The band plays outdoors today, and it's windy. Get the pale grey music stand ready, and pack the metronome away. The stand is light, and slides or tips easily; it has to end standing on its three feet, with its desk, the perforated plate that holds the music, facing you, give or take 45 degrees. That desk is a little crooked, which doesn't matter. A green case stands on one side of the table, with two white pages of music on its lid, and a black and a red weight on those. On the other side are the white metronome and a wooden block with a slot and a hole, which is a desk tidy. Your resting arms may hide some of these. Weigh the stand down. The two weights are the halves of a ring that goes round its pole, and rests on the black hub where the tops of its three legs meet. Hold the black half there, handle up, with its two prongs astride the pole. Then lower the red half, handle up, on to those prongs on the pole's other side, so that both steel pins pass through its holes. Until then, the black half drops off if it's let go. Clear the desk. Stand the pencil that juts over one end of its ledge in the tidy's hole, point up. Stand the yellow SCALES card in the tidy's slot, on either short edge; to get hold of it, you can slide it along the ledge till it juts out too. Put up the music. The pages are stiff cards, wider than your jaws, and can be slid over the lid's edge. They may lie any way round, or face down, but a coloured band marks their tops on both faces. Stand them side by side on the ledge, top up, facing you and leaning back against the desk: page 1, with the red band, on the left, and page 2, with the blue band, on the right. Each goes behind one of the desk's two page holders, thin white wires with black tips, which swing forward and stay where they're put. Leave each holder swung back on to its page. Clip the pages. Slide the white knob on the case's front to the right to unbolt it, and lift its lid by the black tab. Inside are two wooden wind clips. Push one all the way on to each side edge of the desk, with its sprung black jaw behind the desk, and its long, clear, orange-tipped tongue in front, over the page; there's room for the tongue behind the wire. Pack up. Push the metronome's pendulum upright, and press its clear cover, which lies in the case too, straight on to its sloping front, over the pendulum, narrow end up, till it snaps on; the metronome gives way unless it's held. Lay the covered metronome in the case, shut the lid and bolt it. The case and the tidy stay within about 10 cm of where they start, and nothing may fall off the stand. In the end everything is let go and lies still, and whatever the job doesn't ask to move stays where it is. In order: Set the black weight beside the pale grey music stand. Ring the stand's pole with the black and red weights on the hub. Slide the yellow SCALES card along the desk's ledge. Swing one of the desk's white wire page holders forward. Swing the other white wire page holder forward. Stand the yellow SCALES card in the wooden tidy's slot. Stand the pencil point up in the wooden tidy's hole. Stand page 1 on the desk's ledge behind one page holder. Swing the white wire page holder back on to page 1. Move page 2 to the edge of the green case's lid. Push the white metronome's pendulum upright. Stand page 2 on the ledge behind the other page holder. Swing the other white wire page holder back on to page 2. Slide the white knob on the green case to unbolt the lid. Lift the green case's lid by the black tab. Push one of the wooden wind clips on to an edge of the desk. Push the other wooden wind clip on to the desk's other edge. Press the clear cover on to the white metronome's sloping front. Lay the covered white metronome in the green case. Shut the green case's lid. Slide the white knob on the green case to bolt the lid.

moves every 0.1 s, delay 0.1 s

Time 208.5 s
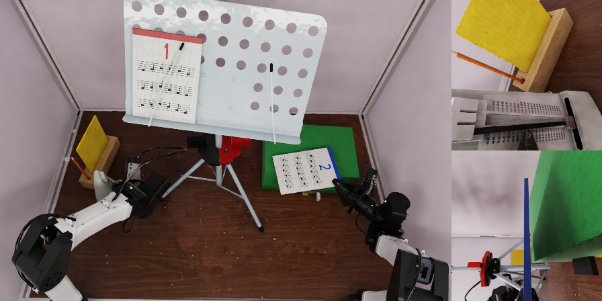C558 R587737371437509577509599495005 L416745369435547560570567523000

R522505514503515504497 L508499501501501495500
R520499512504513501497 L511498498501501495500
R518498510504512500497 L516498492501501495500
R516498509503511500497 L520498487501501495500
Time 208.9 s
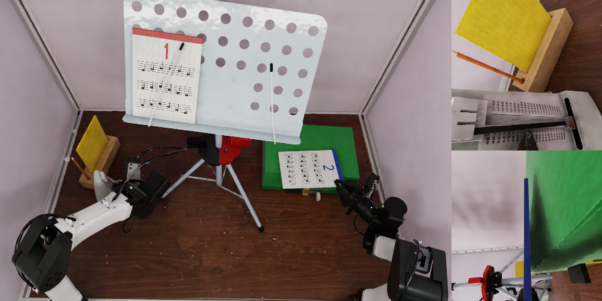C558 R590740373442508581503600492005 L416745369435547560570567524000

R515499508503510500497 L527496482501501495500
R515499508503509500497 L531495481501501495500
R515499508503509500497 L529494483502500495500
R514500508502509500497 L524495484502499496500
